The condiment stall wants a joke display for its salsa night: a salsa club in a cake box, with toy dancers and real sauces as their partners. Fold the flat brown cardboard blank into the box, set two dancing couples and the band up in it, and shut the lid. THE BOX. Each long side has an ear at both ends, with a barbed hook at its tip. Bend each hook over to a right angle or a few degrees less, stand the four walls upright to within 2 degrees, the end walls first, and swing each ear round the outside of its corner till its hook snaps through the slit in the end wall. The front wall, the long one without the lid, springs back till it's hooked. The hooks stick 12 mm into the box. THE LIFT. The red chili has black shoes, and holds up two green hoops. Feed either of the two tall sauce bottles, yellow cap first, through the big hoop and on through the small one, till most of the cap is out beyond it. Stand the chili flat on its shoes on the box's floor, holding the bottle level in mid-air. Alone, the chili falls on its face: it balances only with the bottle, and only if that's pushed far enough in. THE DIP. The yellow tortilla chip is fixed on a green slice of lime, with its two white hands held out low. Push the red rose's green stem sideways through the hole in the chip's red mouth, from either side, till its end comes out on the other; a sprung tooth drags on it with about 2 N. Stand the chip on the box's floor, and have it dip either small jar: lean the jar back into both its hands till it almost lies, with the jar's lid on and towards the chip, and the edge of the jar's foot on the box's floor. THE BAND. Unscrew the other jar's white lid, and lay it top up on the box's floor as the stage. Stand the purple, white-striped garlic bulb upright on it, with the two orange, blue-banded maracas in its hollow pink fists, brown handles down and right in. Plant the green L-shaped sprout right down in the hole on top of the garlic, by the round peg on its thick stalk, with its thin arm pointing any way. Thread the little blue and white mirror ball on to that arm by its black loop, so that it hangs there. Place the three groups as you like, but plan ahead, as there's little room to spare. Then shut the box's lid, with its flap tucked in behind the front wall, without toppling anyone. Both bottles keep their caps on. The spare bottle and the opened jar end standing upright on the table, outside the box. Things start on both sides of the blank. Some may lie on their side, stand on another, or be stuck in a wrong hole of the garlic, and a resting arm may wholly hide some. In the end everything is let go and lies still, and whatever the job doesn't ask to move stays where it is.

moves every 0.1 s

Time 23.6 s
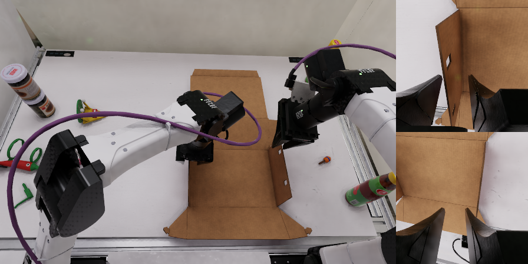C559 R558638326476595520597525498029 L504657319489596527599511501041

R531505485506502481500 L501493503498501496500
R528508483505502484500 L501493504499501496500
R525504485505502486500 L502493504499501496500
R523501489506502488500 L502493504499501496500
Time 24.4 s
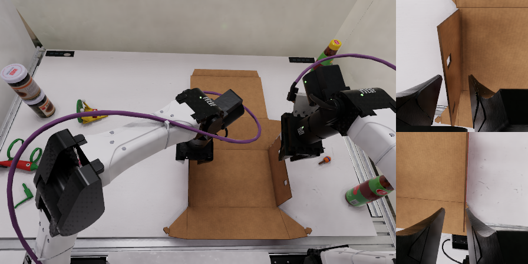C559 R562642318487597522599514499029 L505657320491596525600509502041

R517502492504502492500 L501495503500502497500
R517501494504502493500 L501496501
R516500497504502493500 L501496500
R516499499504502493500 L500496499
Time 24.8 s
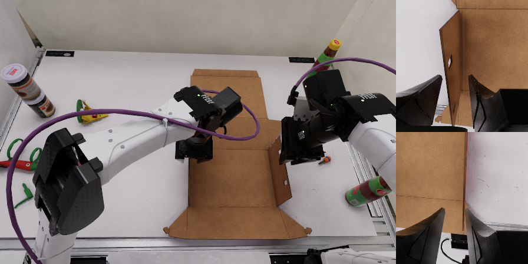C559 R562642317487597522599514499030 L504656320491597525600508502041

R516499499504502493500 L500496499
R516499499504503493500 L500496499
R516499499504503493500 L500496499
R516498499504502493500 L500496499
R516498499504502493500 L500497499
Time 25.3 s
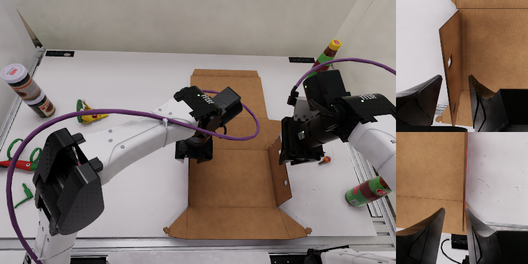C559 R562642317487597522599514499030 L504656320492597524600508502041

R516498499504502493500 L500496500
R516498499504502493500 L500496500
R516499499504502493500 L500496500
R516499499504502493500 L500496499
R515498500503502493500 L500496500
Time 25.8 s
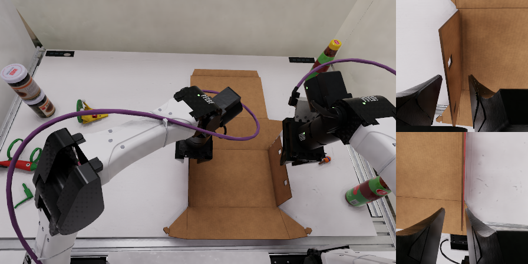C559 R563642316488596523599513499030 L504656320492597524600508501041

R514499501503502494500 L500497500
R513499501502502494500 L501497499
R512499501502502495500 L501497499
R512499501502502495500 L500497500
R512499501502502495500 L500496500
R512499501502502495500 L500497500
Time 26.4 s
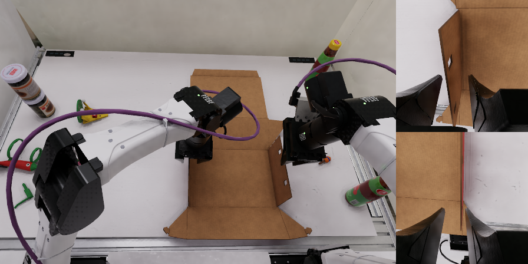C559 R563642316489596524599512498030 L504656320492597524600509501041

R512499501502502495500 L501497500
R510499501502501495500 L501497500
R508499500502500497500 L501497500
R506500500 L501497500
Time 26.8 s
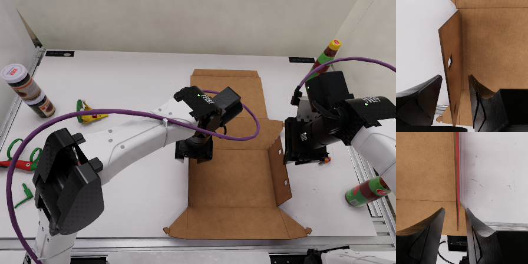C559 R565642316492596525600509498030 L504656320492597524600509501041

R504501500 L501497500
R504501500 L501497500
R504501500 L500497500
R504510503 L499498500500500496490
